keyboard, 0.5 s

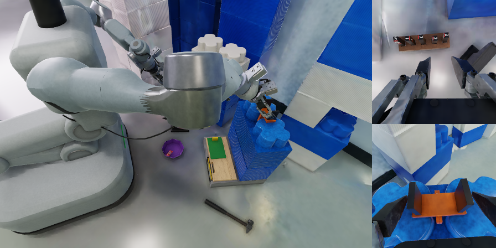R 355 571 521, 74 67 5, 7 -1 -100, 100. L -141 747 895, 27 93 25, 68 0 -73, 33. Camera 1022, 0 79 62, 100 0 0

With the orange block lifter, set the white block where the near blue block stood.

R> x8
